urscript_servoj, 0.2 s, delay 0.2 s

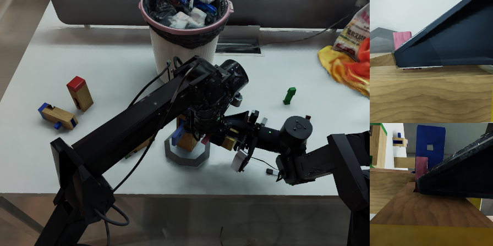R joints 10 124 56 75 -65 -84, 424 -59 126, 24 97 3, 3 -3 100, 33. L joints -44 136 141 -81 -4 -16, 374 -33 141, 19 -12 -97, -45 -89 2, 22. Camera -2 12 716, 58 2 -81, 6 -100 2
servoj([0.1792, 2.1632, 0.9693, 1.3149, -1.1301, -1.4681]) # right
rq_move(160) # right
servoj([-0.7766, 2.3699, 2.4632, -1.4221, -0.0729, -0.2753]) # left
rq_move(192) # left

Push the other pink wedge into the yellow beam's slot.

servoj([0.1655, 2.1618, 0.9647, 1.3163, -1.0928, -1.4720]) # right
rq_move(155) # right
servoj([-0.7803, 2.3730, 2.4704, -1.4776, -0.0717, -0.2597]) # left
